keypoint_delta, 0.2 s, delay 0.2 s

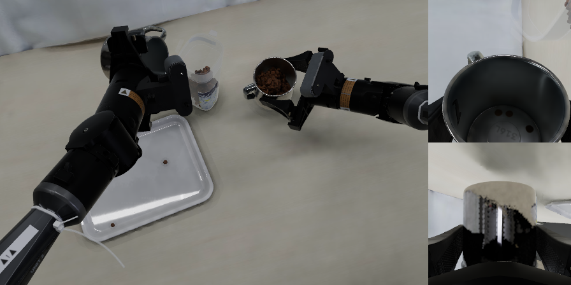R 121 682 382, -80 44 41, -40 12 -91, 79. L -112 554 348, 4 53 85, 11 84 -53, 79. Camera 773, 0 94 35, 100 0 0

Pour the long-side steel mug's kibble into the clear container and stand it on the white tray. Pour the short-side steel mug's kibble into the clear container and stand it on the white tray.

R497445508513466514519492572 L459519483550473506519526485
